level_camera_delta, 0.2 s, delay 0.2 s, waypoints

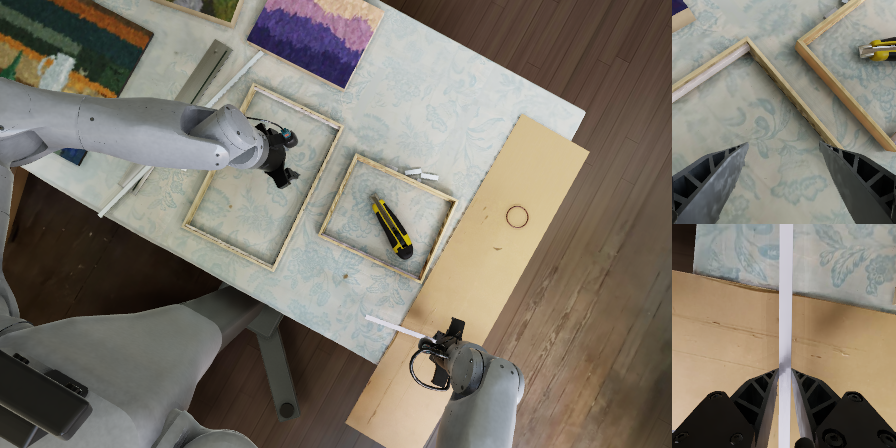R 229 911 -223, -9 100 1, 34 2 94, 9. L -101 877 182, 36 93 5, 41 -11 -90, 64. Camera 960, 0 100 5, 100 0 0

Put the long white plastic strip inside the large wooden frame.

R463473537502519499491 L462503523498492505501
